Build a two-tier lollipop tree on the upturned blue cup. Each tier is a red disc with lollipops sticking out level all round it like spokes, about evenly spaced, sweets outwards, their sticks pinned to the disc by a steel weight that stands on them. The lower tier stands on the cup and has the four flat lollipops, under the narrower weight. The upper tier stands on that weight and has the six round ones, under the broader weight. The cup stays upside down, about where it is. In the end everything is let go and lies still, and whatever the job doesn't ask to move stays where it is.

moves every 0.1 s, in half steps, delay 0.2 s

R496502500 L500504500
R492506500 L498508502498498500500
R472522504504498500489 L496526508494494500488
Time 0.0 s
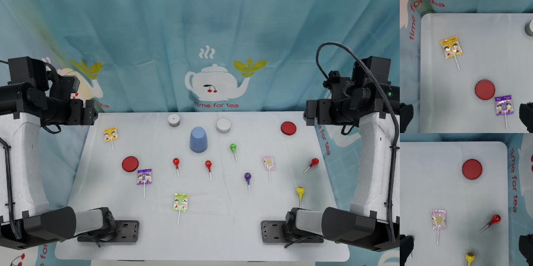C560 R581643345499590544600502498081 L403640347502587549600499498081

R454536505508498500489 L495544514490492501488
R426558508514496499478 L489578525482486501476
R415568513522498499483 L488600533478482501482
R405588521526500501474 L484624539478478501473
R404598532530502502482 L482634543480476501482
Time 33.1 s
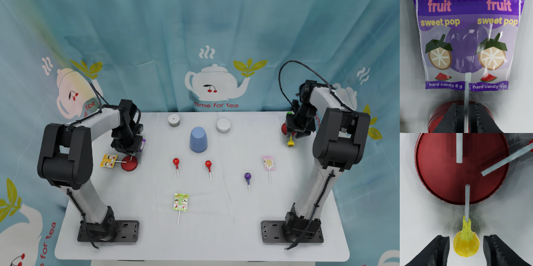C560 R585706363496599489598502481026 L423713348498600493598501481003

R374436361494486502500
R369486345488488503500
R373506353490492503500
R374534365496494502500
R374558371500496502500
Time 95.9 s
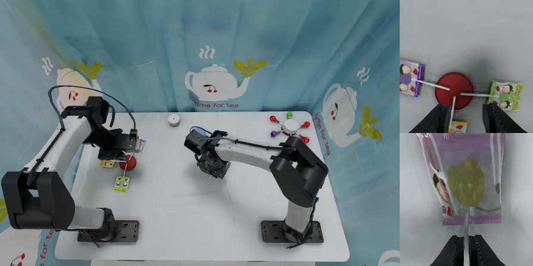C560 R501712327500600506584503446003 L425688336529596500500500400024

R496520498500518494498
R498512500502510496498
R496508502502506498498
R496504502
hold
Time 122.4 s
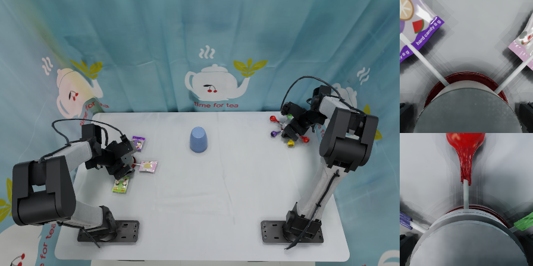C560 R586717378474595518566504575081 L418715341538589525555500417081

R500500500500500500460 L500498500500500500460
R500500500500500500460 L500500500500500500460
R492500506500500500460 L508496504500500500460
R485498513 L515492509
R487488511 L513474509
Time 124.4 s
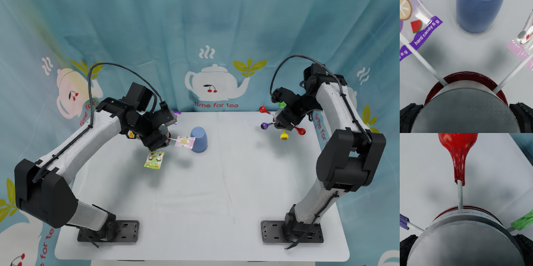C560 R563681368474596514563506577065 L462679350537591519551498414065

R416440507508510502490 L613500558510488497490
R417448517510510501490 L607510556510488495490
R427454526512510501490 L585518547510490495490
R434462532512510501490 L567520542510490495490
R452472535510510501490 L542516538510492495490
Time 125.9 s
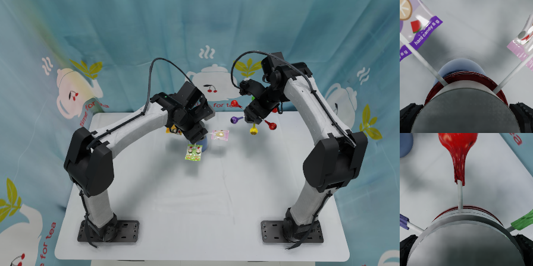C560 R539673369476596514566506575065 L488686359536591523555499416065

R495490512506500502490 L502504504
R496494506
hold
hold
L498502498
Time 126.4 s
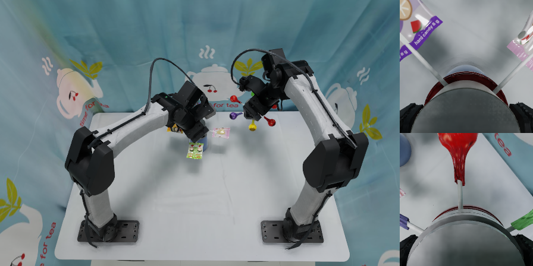C560 R538671371475595518566503575065 L489686361537590525556501417065

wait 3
L498506498
L500512498
L500514498
L502512500
L502508502
L504506504
L502504502
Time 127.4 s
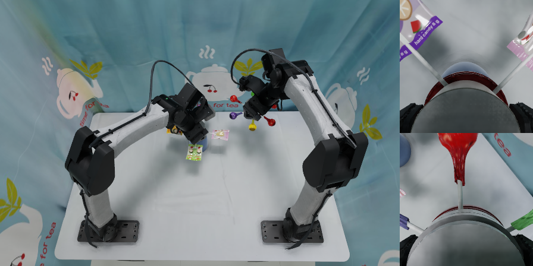C560 R538671371475595518567503575065 L489688360536590524556500417065

L502504500
L500504500
L500504500
hold
L500504500
L500504500
L500504498
L500504498
L500504498
L500504498
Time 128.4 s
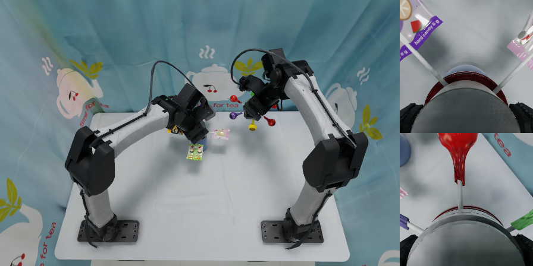C560 R538671371475595518567503575065 L489688361537589525556501417065

L498504498
hold
L500504498
L498504498
hold
L498504498
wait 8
L498502498498500502517
L498502498498500502517
L498500498498500502516
L500494498
L500480500
L500470500504500498500
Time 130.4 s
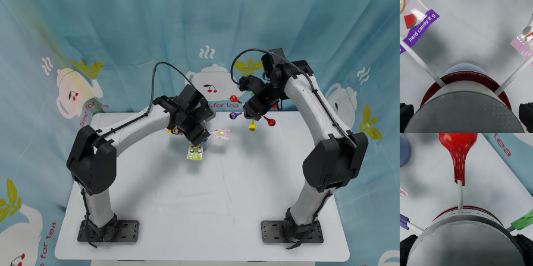C560 R538671371475595518567503575065 L489690361536590524556500417081

L500430500506500494500
L500388502509500489500
R500494500 L494334500513500483500
R500486500 L486294493517500477500
R492472498 L462278472519502475500
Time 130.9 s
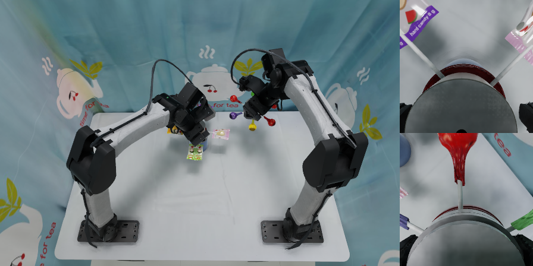C560 R538671371475595518567503575065 L489683360536590523555500417081

R484462493 L439282457515500477500
R455472483 L419312445511500481500
R430488472 L414338437509502485500
R402504464492502496490 L412392431505504490500
R388512464492504496490 L414428431504504492500
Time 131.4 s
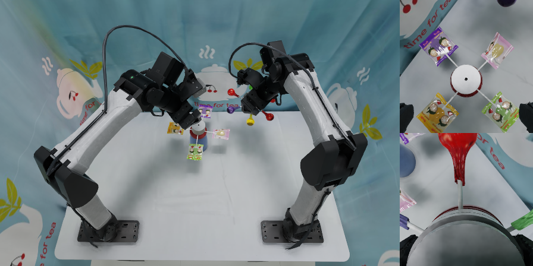C560 R531663372473594521565501576065 L480646356547581534557501418081

R380512471496508496490 L416464433504504494500
R380512477498510496490 L420490434502506494500
R385520483500512496490 L424526438504506494500
R389528486502514496490 L429550442506506494500
R411538491502514496490 L433580446510506491500
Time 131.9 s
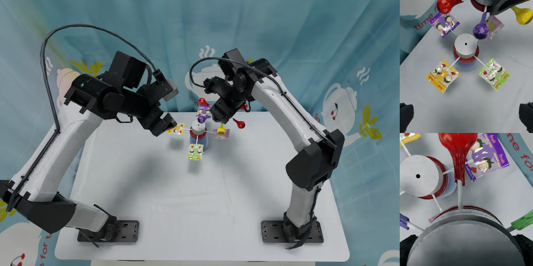C560 R504666364473595516562504579065 L463642344549581533558498418081

R430542498504514496490 L437588457515508489500
R460536508506514498490 L452580471519508487500
R479530515508512498490 L467564484521508487500
R497522518508510498490 L488528501523510489500
R507524514506508496490 L500504508522510491500
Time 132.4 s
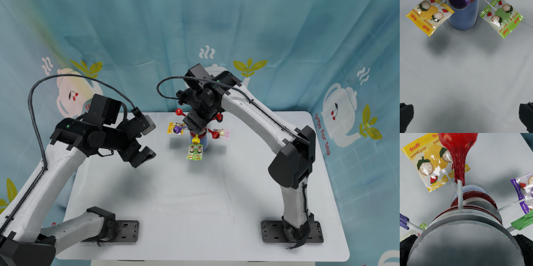C560 R488673360473595515563505577065 L447666331548582530559495419081

R509522510504506496490 L509482516520508491500
R510516507504506496490 L509478512516506491500
R508510508504504496490 L507476510514504493500
R508506508504504496490 L504478506512504493500
R510506507504504496490 L504480504512502493500
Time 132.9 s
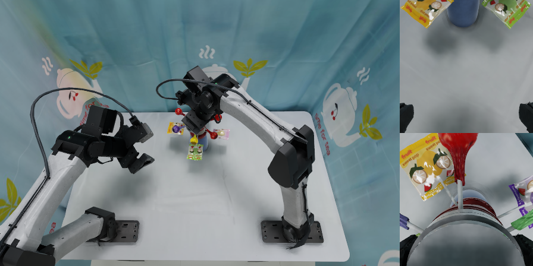C560 R488675361474595516565504576065 L446669332551580532557497418081

R510506507504504496490 L504480504510502493500
R508506506504504496490 L502482504508502496500
R506504502 L502488504506502498500
L502494504
R502496502 L502494502
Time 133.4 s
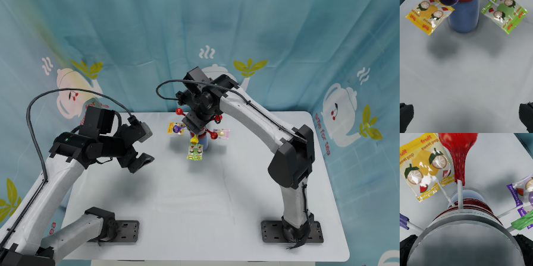C560 R488676362476595518566503575065 L447667332553578535556499417081

R502494500 L500494502
R500494498 L500496500
R500494498
R500494498
R500494498
R500494498
R502494500
R502494500
R500494498
R500494498
R500494498
R502496500
hold
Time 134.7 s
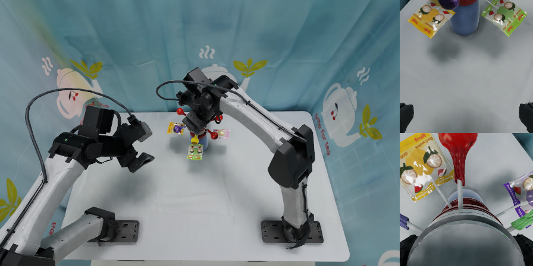C560 R489676362476595518566502575065 L447666332553577536555500417081

hold
hold
hold
R500508498
R500514498
R500516500
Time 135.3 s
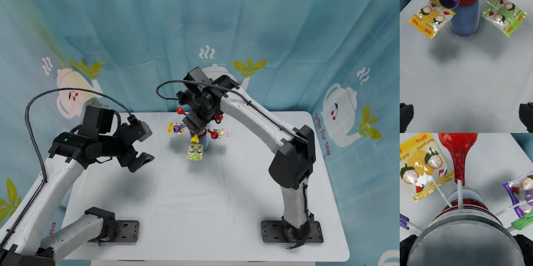C560 R489676362476595519566502575065 L447666332553577536555500417081

R498512504
R496506506
R496506504
R496506502
R496506502
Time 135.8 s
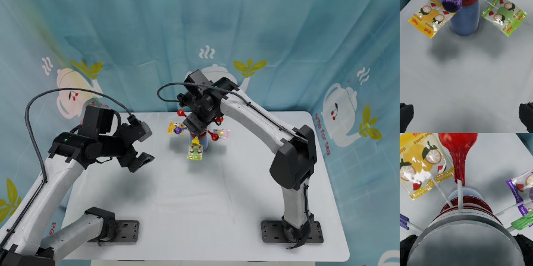C560 R489678362476595518566502575065 L447666332553577536555500417081

R498506502
R498506502
R498506502
R500506500
R500506500
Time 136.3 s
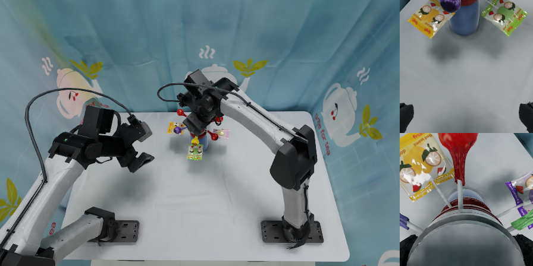C560 R489678362476595519566502575065 L447666332553577536555500417081

R500506500
R500506500
R500506500
R500506500
R500504500
R500504500
R500504500
R500504500
R500504500
R500504500
R500504500
R500504500
R500504500
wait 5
R500502500498500500517
R500502500498500500517
R500502500500500500516
hold
